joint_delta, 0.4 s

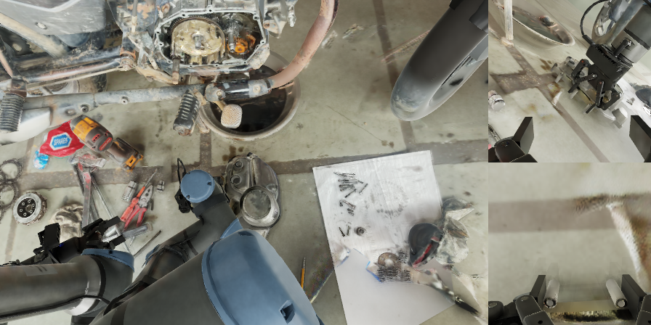R joints -46 -115 -136 -19 90 -60, 387 19 22, 0 0 -100, 97 23 0, 71. L joints 11 -103 -147 -93 59 134, 253 258 154, 66 -71 -25, -49 -66 58, 88. Camera 290 -176 944, 26 16 -95, 21 -97 -10

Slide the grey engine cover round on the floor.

R497501502492503498459
